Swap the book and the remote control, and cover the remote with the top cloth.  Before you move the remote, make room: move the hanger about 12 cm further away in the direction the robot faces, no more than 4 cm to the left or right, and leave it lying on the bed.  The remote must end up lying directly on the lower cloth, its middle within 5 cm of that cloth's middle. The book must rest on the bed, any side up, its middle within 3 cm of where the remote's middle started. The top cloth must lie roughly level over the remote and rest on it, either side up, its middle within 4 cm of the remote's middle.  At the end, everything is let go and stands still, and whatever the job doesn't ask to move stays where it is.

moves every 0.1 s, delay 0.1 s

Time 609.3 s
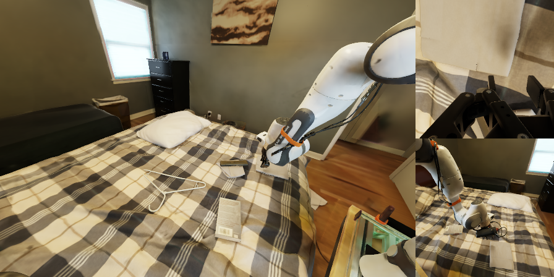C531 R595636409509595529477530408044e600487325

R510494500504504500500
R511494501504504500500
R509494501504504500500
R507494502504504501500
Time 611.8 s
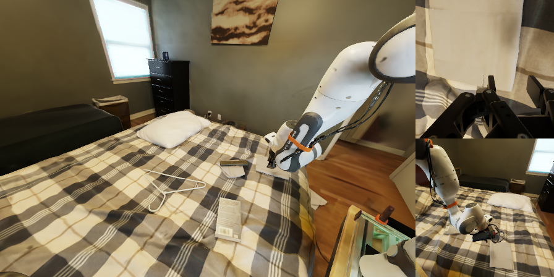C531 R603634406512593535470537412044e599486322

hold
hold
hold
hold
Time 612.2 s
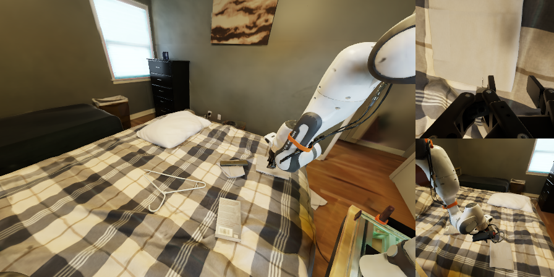C531 R603634406512593535470537412044e598486322

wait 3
R506511501500501500500
R513522502500503500500
R519532504500504500500
R522538506501505500500
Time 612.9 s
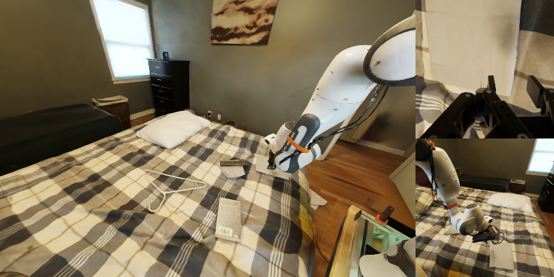C531 R605638406513593533468536412044e598489324

R520538509502505501500
R515537509503504501500
R508532509503503501500
R502527508503502502500
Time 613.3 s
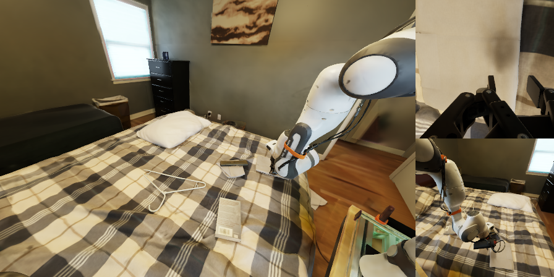C531 R612649406516593532466536413044e597496331

R499521507503501502500
R498516506503501502500
R499513506503501502500
R499511506503501503500
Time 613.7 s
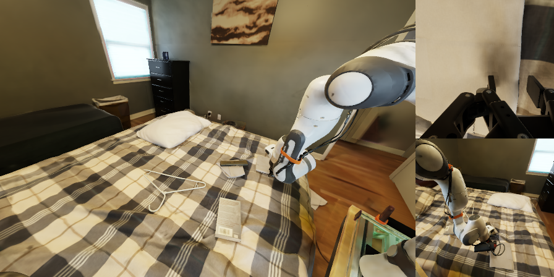C531 R612654407516593533466536413044e595501334

R499511505503501503500
R500511505502502503500
R500510504502502502460
R500510504502501502460
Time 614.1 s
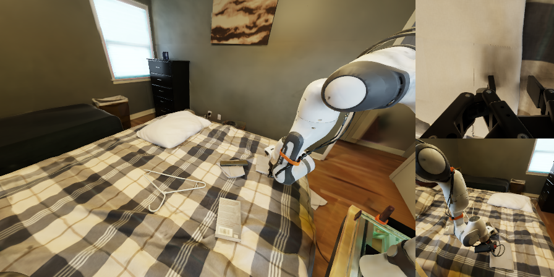C531 R612655408516593533466537413040e595503335

R500510503502501502460
R500510500501501502470
R501509500501501502479
R503508502501501501488
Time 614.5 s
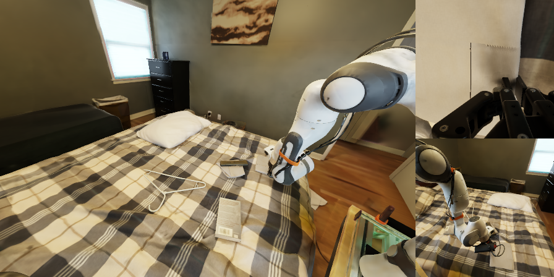C531 R611656408515593534466537413011e595504336

R503508502501501501488
R503508502501501501488
R503498504
R504489505
R505472508
R506457510
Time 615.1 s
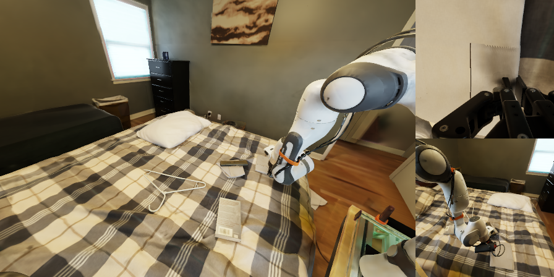C531 R611655409515593534466537414011e596502335

R504441514
R502432514
R499430514
R498433513
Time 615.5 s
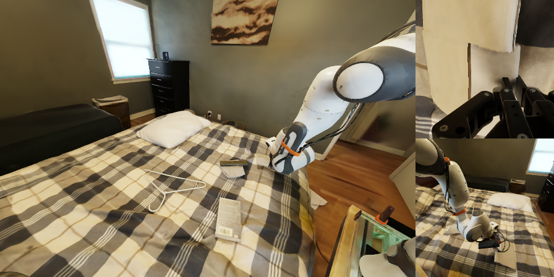C531 R612641417516592535464539415011e599494331

R499452505
R501471499
R502486494
R504494492
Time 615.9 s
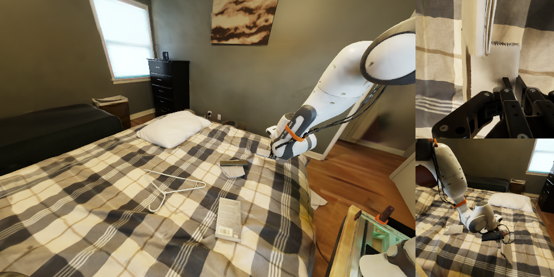C531 R611630420515593535463538415011e602487326

R504495492
R504495494
R503494495
R502493497
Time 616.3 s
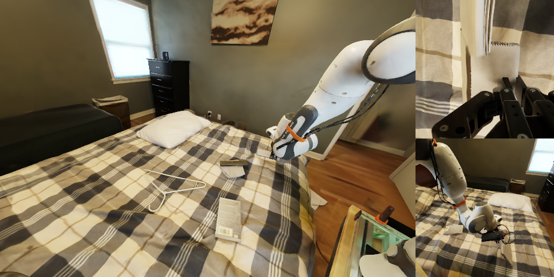C531 R612630419515593534465537414011e603486326

R500494498
R499496499
hold
hold
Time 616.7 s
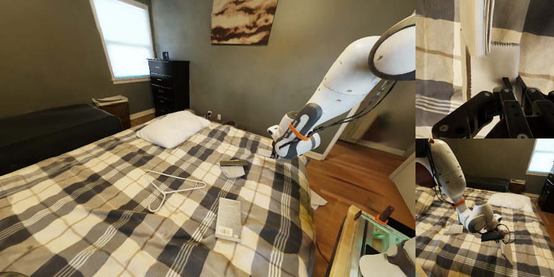C531 R612628418515593534466537414011e604485325

R500502500
R500502501
R500502501
R500502501
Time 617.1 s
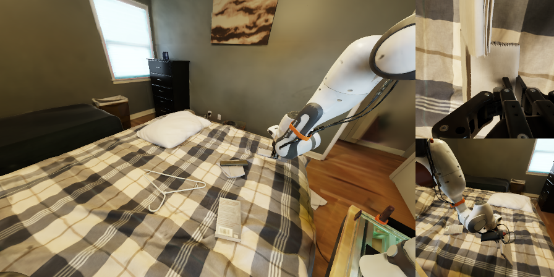C531 R612628418514593534465537414011e604485325

R500502501
R500502501
R500502501
R500502501
R500502501
R500502501
R500502501
R500501501
hold
R499500502
R499500502
R499500502
R488491503501498500490
R477483503501495500490
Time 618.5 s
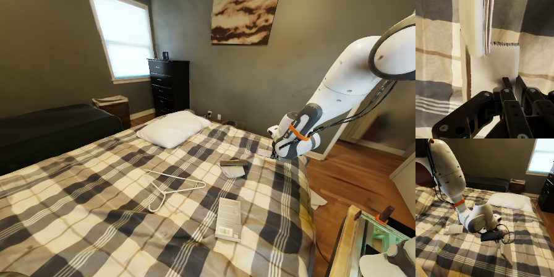C531 R611628418515593534465537414011e603485324

R467476503500492500490
R462472500500491501490
R460473499499491501490
R460475498499491501490
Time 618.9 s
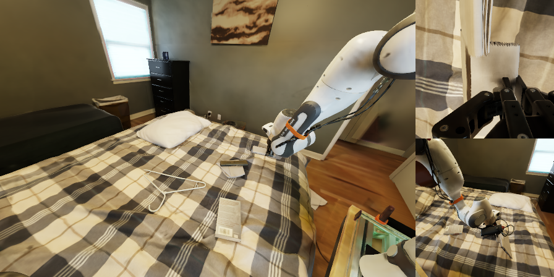C531 R600623420512592537472539412011e601483321

R459481498499490500490
R459486498499490500490
R458491498499489500490
R456494499498489500490
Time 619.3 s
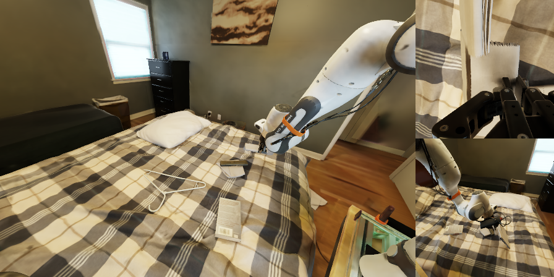C531 R587620420508592538480539410011e600482318

R456496500498489500490
R456497502499489499490
R456498503499489499490
R455500503499488498490
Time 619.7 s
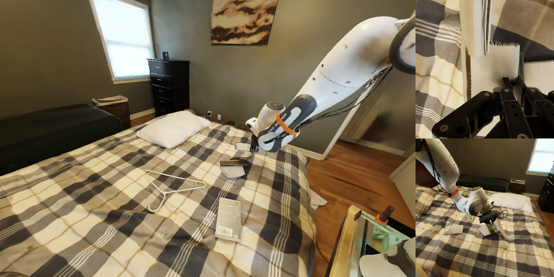C531 R574618420504593538487538408011e598483317

R455505504499488498490
R456509505499488499490
R462520505500491499490
R468529505500494499490
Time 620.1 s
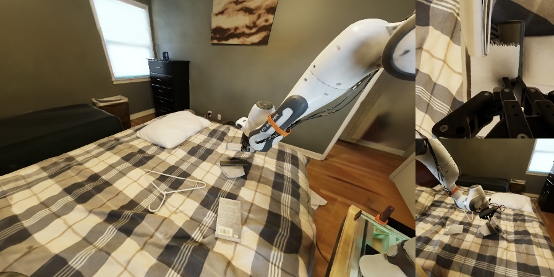C531 R559619420500593538497538407011e594486318

R477538500500496499490
R482543496
R487542487
R491538480
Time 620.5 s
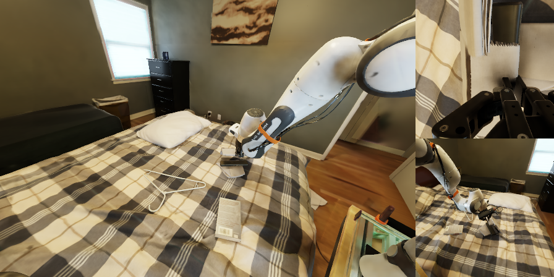C531 R554631418501593536502536407011e589493320

R493525484
R496520483
R499516483
R502515482
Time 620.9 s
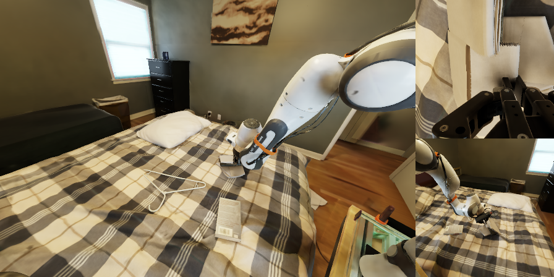C531 R552639412501593537503537407011e584498321

R502511486
R503510488
R503508490
R503507491
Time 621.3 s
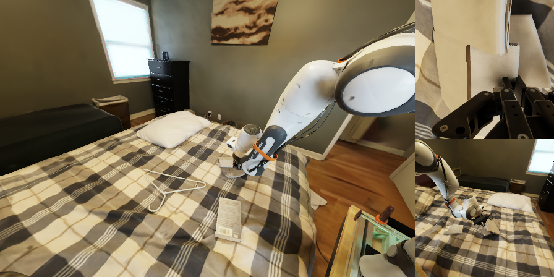C531 R551643409501593536503536407011e582499320

R503507492
R503505494
R503505494
R503505494
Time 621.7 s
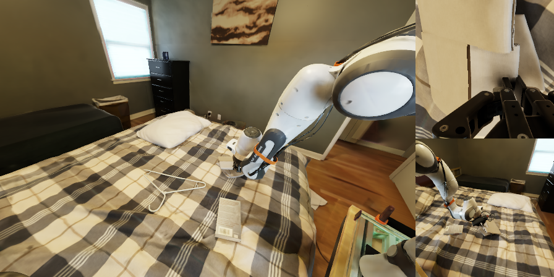C531 R552645406500593536503536407011e581500320

R503505493
R503504494501501501529
R503502496501501501529
R502500497501502502528
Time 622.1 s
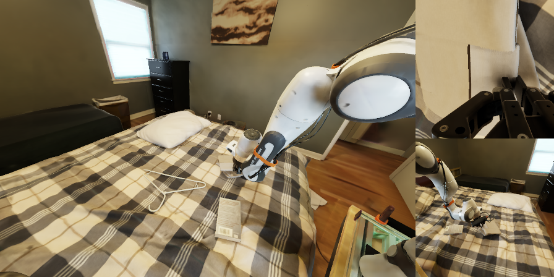C531 R551647405501593536503536407021e580501319

R503500498501502502518
R503500499501502502509
R503500499
R503500498
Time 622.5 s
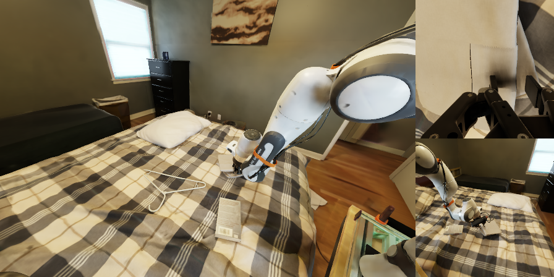C531 R552647405500593537501537407040e580501319

R502500498
hold
hold
hold
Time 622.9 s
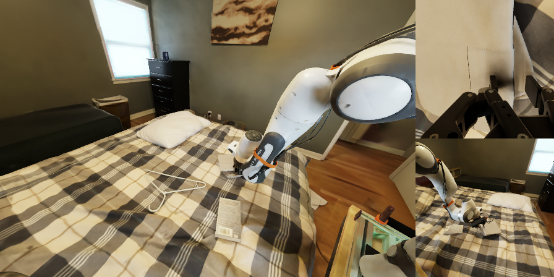C531 R552647405500593537500537407040e580501319

hold
hold
R500486492
R500473484
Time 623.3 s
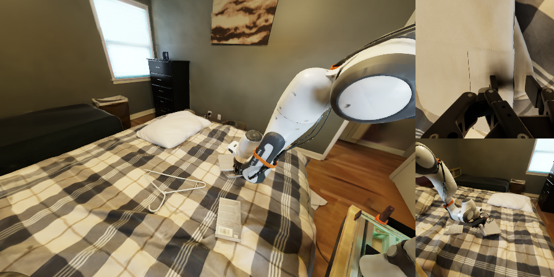C531 R552647405500593537501537407040e580500318

R500458477500500500540
R500446471499500500540
R502439468498501500540
R504436466497502500532
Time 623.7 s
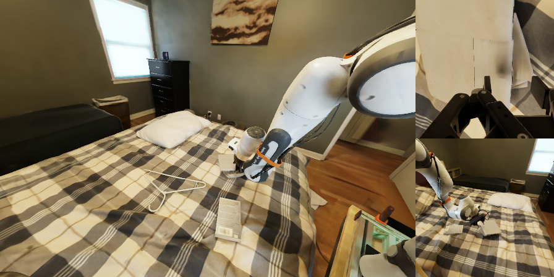C531 R551635401499591540503540409062e581493310

R506436465496502500523
R507437465496502500513
R507455471495502500500
R507474477495502500500
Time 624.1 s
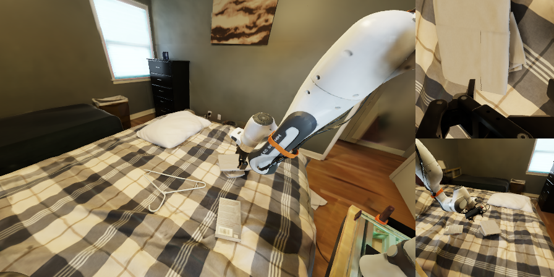C531 R551618395499591541502541409085e587482300

R507489484496502499500
R507496491497501499500
R505498494498501498500
R503497496
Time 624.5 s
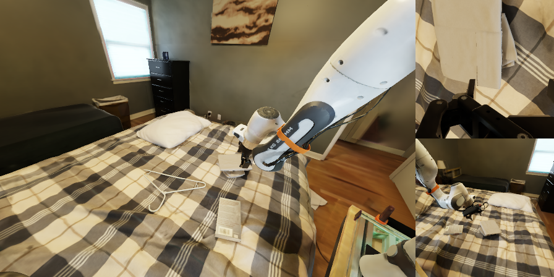C531 R552616392499592539502539408085e591478297

R501496497
R500496498
R499497499
R499498499
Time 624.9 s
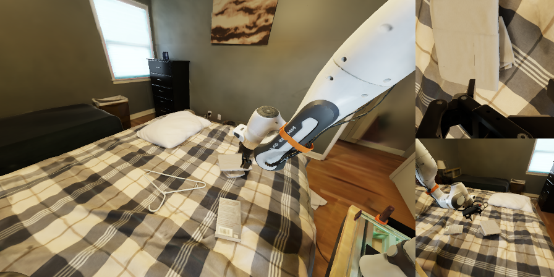C531 R552615391500593538501538407085e592477297

hold
hold
hold
hold
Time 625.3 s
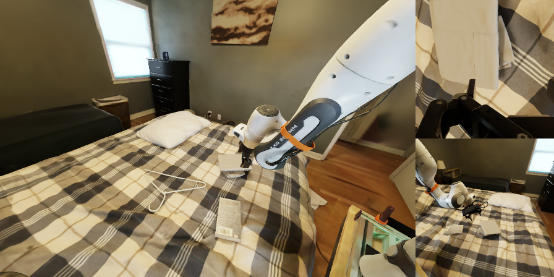C531 R552615391500593537501537407085e592477297

hold
hold
hold
hold
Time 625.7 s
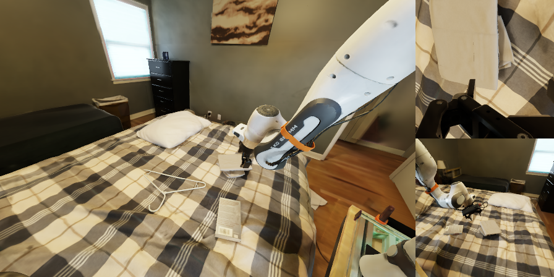C531 R552615391500593537501537407085e592477297

hold
hold
hold
hold
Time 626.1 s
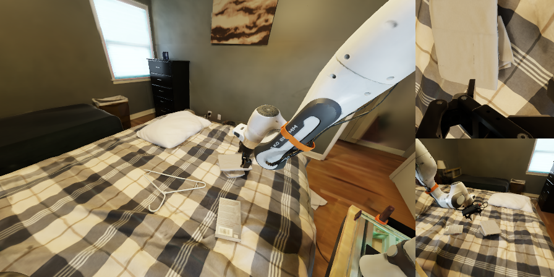C531 R552615391500593537501537407085e592477297

hold
hold
hold
hold
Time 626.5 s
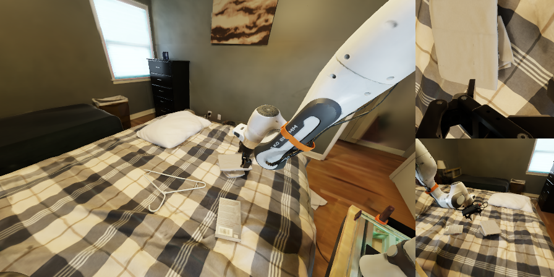C531 R552615391500593537501537407085e592477297

done
